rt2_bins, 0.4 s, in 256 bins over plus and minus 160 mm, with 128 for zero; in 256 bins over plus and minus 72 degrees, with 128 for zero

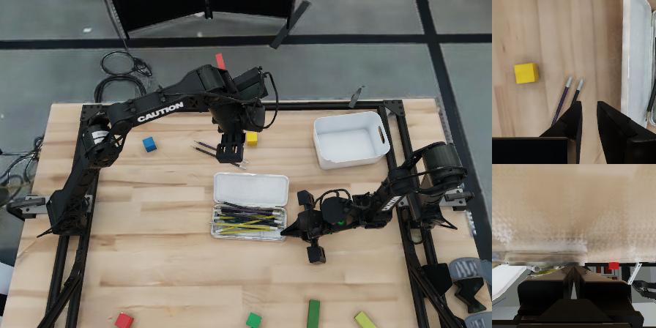R -35 -107 22, -8 87 -49, -100 -9 0, 0. L 169 9 169, -2 -25 -97, -100 9 0, 11. Camera -302 -3 1035, 42 0 -91, -2 -100 -1

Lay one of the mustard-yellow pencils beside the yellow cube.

0 128 128 127 128 128 128 255 101 117 110 133 130 128 220
